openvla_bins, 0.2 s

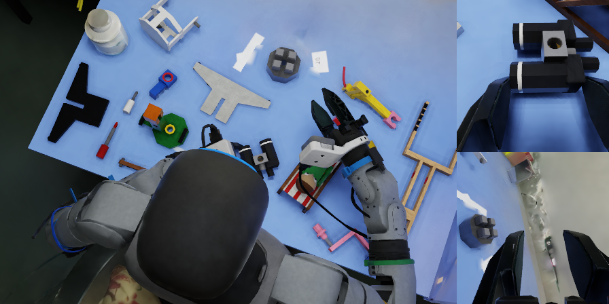R 155 -87 868, -45 -84 30, 34 -48 -81, 33. L 28 19 1003, 82 -14 56, 30 93 -21, 56. Camera 1008, 0 -22 -98

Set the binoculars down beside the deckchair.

128 128 128 128 128 128 102 128 128 128 128 128 128 48
